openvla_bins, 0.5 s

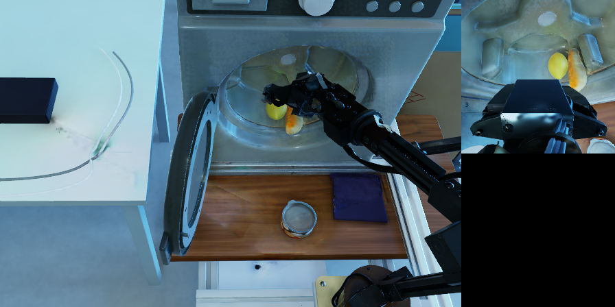R 88 -87 765, -28 -10 96, 90 33 30, 50. Camera 819, 4 -56 -83

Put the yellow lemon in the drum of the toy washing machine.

128 129 129 128 128 128 253
